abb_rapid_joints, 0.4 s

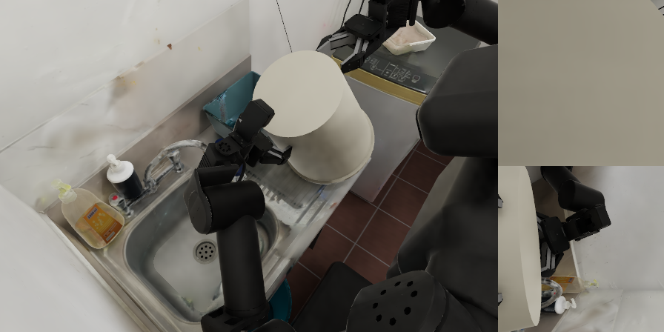R joints 17 -76 -33 -128 -78 35 48, 370 -202 525, 24 92 -30, 95 -28 -10, 70. L joints -25 22 -27 -119 6 35 -68, 404 -48 397, 0 -94 -35, -97 8 -22, 107. Camera 142 368 933, 37 -45 -81, -78 -63 -1
T_ROB_R: MoveAbsJ [16.6,-75.8,-32.6,-127.8,-78.2,35.5,47.9], vmax, fine, tool0;
T_ROB_R: g_MoveTo 70.0;
T_ROB_L: MoveAbsJ [-25.0,21.7,-26.8,-119.2,5.8,35.3,-67.7], vmax, fine, tool0;
T_ROB_L: g_MoveTo 106.6;

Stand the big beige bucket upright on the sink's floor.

T_ROB_R: MoveAbsJ [15.7,-78.7,-32.0,-128.1,-80.0,36.1,46.4], vmax, fine, tool0;
T_ROB_R: g_MoveTo 59.0;
T_ROB_L: MoveAbsJ [-23.7,20.8,-25.9,-117.5,7.1,31.3,-67.8], vmax, fine, tool0;
T_ROB_L: g_MoveTo 106.4;
